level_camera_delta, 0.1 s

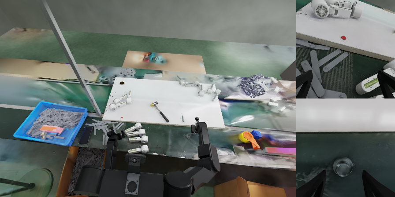R 449 1158 538, 2 99 15, 100 -1 -8, 55. L -244 1111 526, 10 38 92, 96 -28 2, 99. Camera 1167, 1 78 62, 100 -2 0

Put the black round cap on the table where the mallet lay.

R499510500499500499501 L499502500500500500499
